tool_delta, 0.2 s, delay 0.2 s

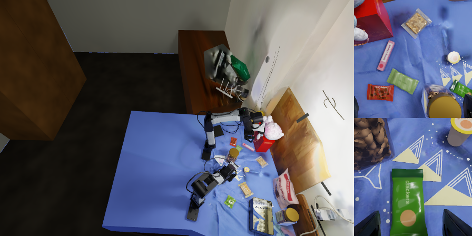R 412 1330 522, 53 71 46, 66 -1 -75, 59. L 543 1084 701, 43 89 -12, -27 0 -96, 98. Camera 1382, 0 78 62, 100 0 0

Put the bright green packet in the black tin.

R500494534502500498499 L500500500
